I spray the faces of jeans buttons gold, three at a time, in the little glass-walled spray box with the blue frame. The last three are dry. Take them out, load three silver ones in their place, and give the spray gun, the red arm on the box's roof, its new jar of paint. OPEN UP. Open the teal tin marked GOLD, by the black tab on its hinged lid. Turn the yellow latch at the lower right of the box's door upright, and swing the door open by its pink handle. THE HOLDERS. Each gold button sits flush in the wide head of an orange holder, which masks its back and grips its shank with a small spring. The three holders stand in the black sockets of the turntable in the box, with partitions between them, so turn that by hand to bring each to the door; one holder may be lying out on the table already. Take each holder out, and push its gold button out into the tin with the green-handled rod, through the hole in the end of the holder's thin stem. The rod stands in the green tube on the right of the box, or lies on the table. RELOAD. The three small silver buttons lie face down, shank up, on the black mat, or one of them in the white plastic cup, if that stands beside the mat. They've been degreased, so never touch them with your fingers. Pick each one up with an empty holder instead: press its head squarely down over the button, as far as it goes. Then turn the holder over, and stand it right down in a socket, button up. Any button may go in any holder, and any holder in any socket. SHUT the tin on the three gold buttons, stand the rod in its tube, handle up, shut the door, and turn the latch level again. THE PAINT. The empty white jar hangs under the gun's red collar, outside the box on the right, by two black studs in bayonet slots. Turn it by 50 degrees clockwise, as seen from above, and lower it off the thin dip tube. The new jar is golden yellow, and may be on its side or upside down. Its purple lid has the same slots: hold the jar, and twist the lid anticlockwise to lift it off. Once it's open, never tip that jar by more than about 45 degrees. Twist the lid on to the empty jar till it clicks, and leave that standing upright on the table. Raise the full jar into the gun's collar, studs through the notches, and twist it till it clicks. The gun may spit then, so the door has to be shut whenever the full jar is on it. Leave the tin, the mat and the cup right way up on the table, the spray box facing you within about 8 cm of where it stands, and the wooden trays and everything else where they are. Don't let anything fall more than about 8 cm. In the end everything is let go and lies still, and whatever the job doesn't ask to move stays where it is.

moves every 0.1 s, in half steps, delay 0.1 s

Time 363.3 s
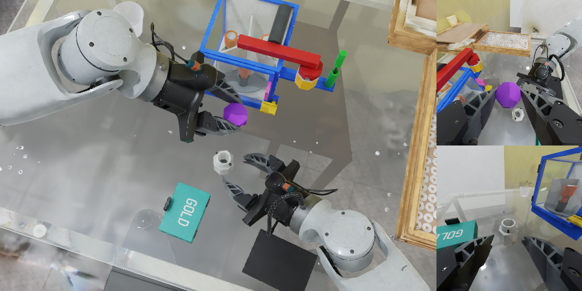C570 R506703312431539561566500575056e579646206 L507667324576565493491500400040e386622293

L461588478499478498490e461524449
L451598466498474501490e456520440
L447594459499474502490e458514439
L448580454497476503490e461506444
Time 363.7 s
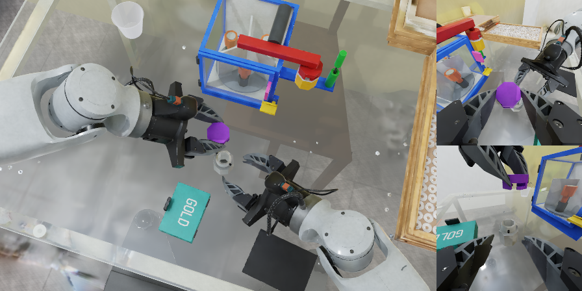C570 R506703312431539561566500575056e579646206 L499684321576564507508501400040e379625283

L455562459497482503490e469498455
L471536471499490502490e482496472
L488514487e492498488
hold
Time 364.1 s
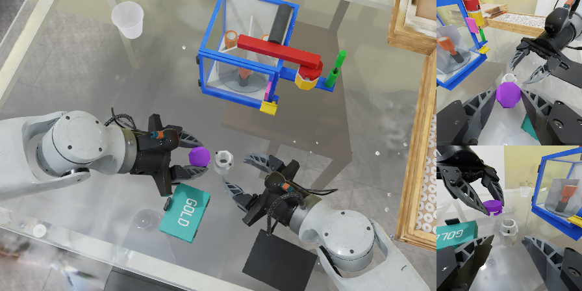C570 R506703312431539561566500575056e579646206 L491695315574566514519500402040e373626276

hold
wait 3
R492508508
R482514516
R478516519
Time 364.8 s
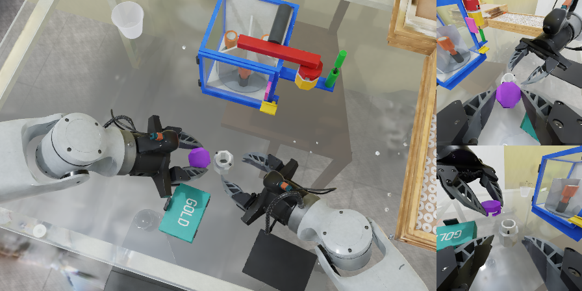C570 R505704313431538561566500575056e578647207 L491695315574566515519501402040e373626275

R483516515
R487514512
R493508506
R493508504
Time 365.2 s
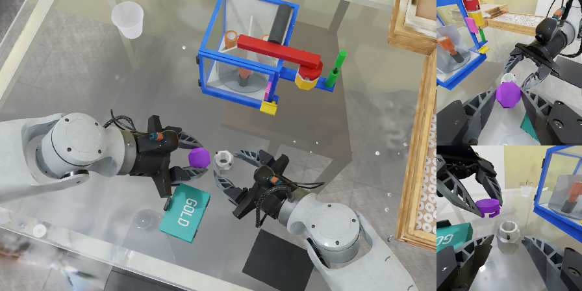C570 R501706316431538561566500575056e575650209 L491695315574566515519501402040e373626275

R495510505
R493510506
R493508506
R491508505
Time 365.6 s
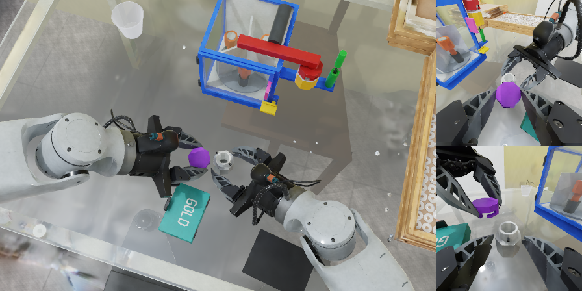C570 R500707317431538561566500575056e574651211 L491695315574566515519501402040e373626275

R493508504
R497508503499500498460
R501506502499500498460
R502504499498500501460
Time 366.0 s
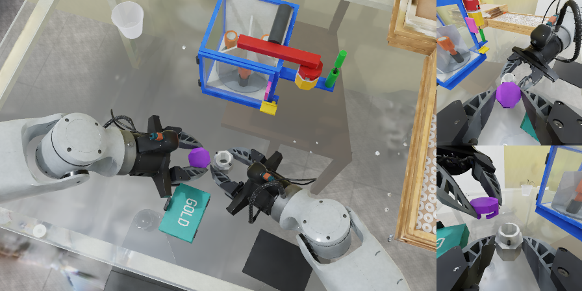C570 R499708318431538561566499575041e573652212 L491695315574566515519501402040e373626275

R501504498498500501462
R499504498499500498462
R499504498499500498462
R501502498
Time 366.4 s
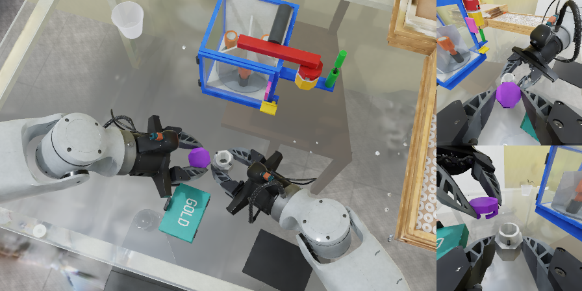C570 R499708318431538561566499575040e573652212 L491695315574566515519501402040e374626276

R501502498
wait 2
L523502506e515518508
L568504514499502498490e547552526
L583502516501504496490e559560531
L548500509e534530517
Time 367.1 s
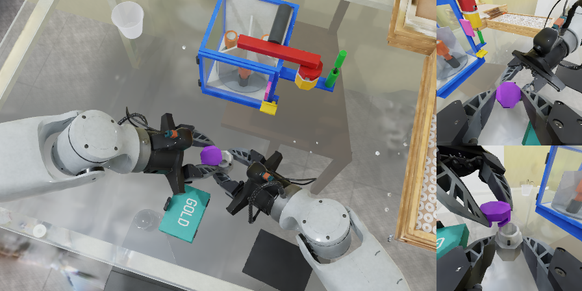C570 R499708318431538561566499575040e573652212 L499695317574565514518501402040e378631278

L511504503
hold
hold
hold
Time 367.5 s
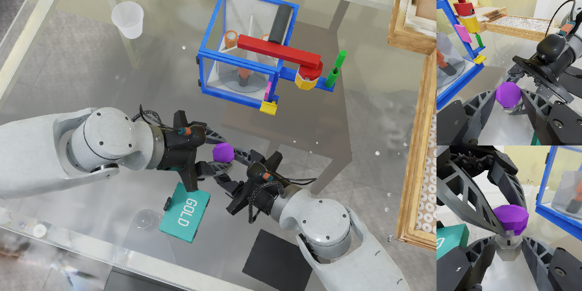C570 R499708318431538561566499575040e573652212 L502696317575565514517501402040e381634280

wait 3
L499504498
L499508498
L501508498
L501508498
L499510498
L499510498
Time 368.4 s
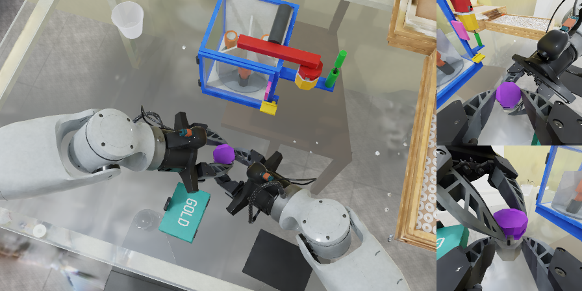C570 R499708318431538561566499575040e573652212 L503697317575565514517501402040e382635280

L499510498
L501508498
L499508498
L499508498
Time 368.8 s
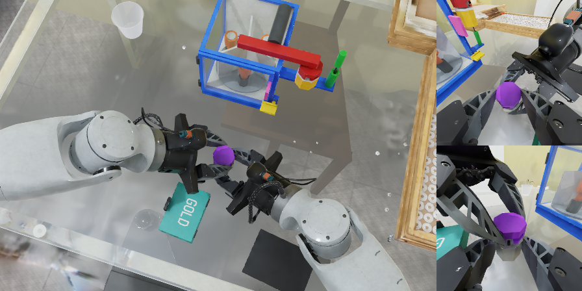C570 R499708318431538561566499575040e573652212 L503699317575565514517501402040e382635280

L500510500
L500510500
L499510498
L499510498
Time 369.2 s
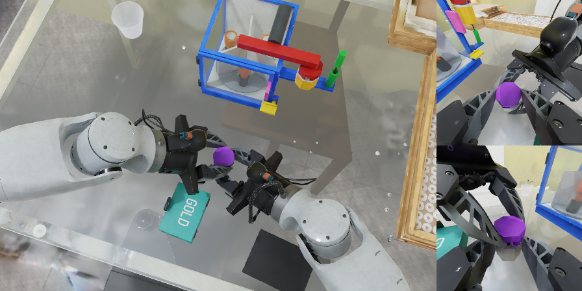C570 R499708318431538561566499575040e573652212 L503700317575565514517501402040e382636280

L499508498
L499512498
L498514499
L500500500
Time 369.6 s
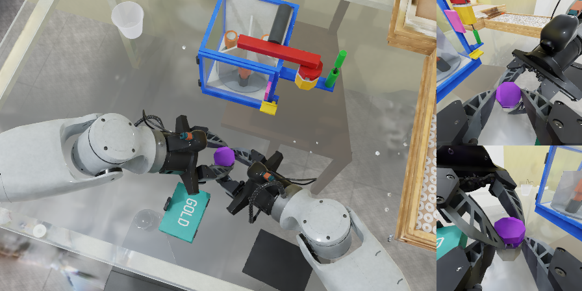C570 R499708318431539562567499575040e573652212 L503700317576564514517501401040e382636280

L500500500500500500490
hold
hold
hold
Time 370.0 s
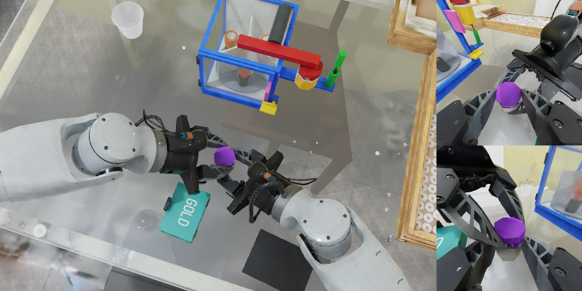C570 R499708318431539562567499575040e573652212 L503700317576564514517501401040e383636280

hold
R496502499500496500490 L500502500500504500490
R496502499500492500490 L500504500500506500490
R496502499501486502490 L500504500500512500490
R495502497499480502490 L499504498500520500490
R495502497498478501490 L498504501501522502490
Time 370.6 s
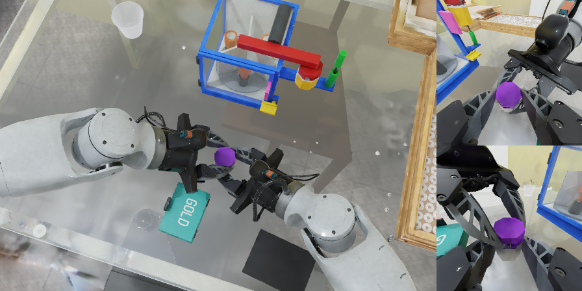C570 R499708318427538557561500579040e574652214 L503700317577564508510501400040e383636281

R496502499500478500490 L498504501501522502490
R494502500500478500490 L496504501501520502490
R494502500500476500490 L496502501500520500490
R494502500500476500490 L496502501500522500490
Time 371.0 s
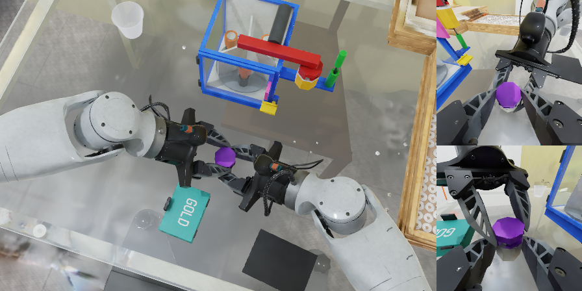C570 R499708317419538544548500588040e574651220 L503700317577564496494501400040e385635284

R496502499500478500490 L498502501501522502490
R496502499500478500490 L499500502502522501490
R496502499500478500490 L499500502502522501490
R494502500500482500490 L499500502500516500490
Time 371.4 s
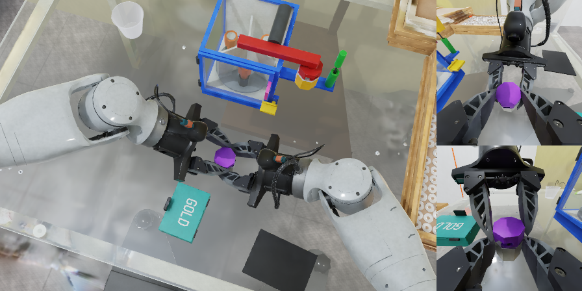C570 R499707317413538530533501594040e573650227 L503700316575564484478501402040e388634288

R494502502502486499490 L499500502500512500490
R496502501502492499490 L499500502500506500490
R496502499
R500500500500500500490
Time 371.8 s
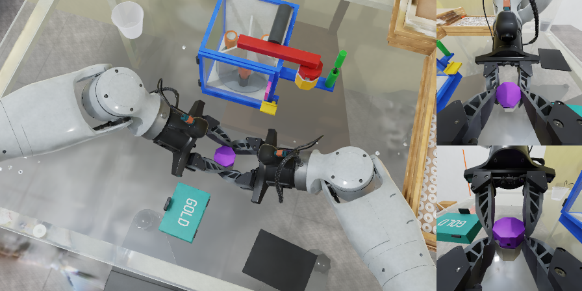C570 R499707317411538524527501596040e571650231 L503700317574564479472501404040e390634290

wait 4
R500500500500500500517 L500500500500500500517
R500500500500500500517 L500500500500500500517
R500500500502500499515 L500500500500498500514
R496494501
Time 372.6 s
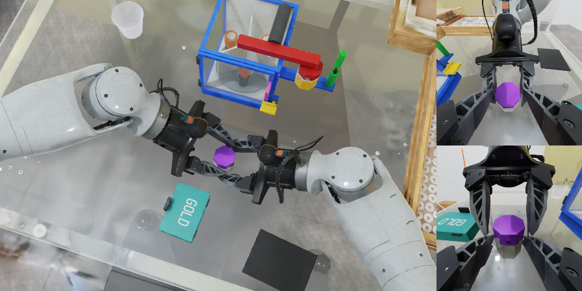C570 R499708317411539524527502596054e571650231 L503700316574564479472501404054e390634290

R496494501
R498496501
hold
R535466492 L464468512
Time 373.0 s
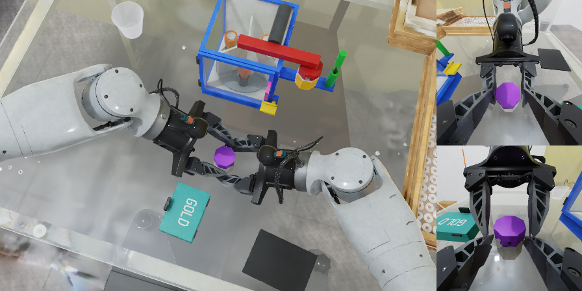C570 R499708317411539524527501596056e572649230 L503700316574564479472501404055e389633289

R572436484 L427436523
R590428481 L417426532
R580432482 L428428524
R547460489 L460458513
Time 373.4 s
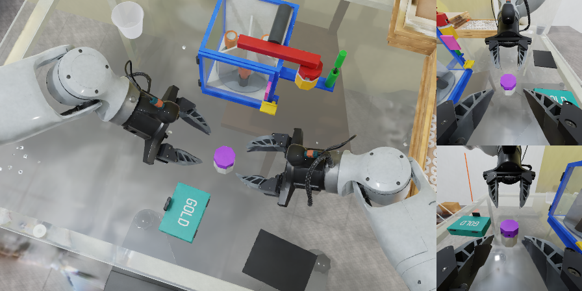C570 R512697313411538524527501596056e579644225 L490690320574564479473500404055e382626287

R516488498 L488484508
L502496499
hold
hold
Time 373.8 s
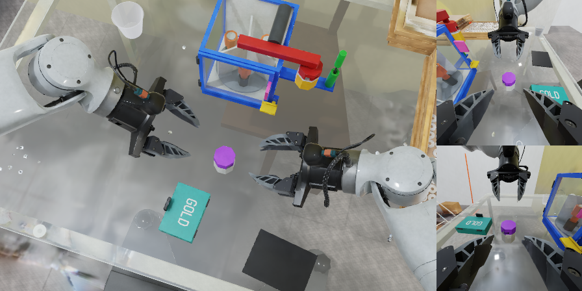C570 R516693313411539525527500596056e582641223 L486686321574564480473501404055e379623285

hold
hold
hold
hold
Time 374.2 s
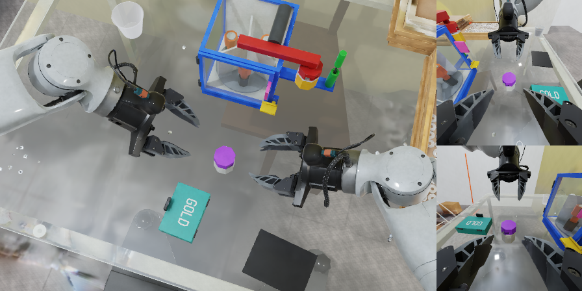C570 R516693313411539525527500596056e582641223 L486686321574564480473501404055e379623285

hold
hold
hold
hold
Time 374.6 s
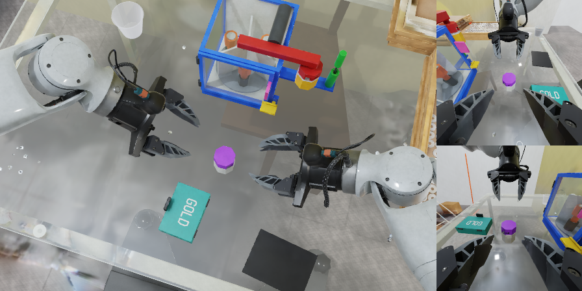C570 R516693313411539525527501596056e582641223 L486686321574564480473501404055e379623285

hold
hold
hold
hold
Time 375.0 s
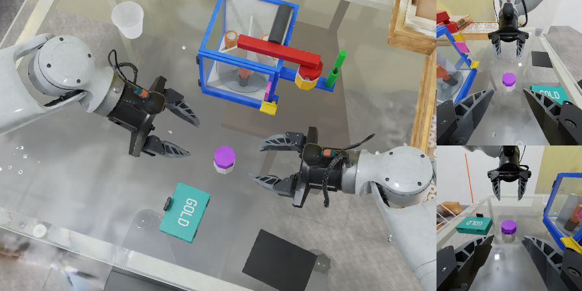C570 R516693313411539525527501596056e582641223 L486686321574564480473501404055e379623285

done
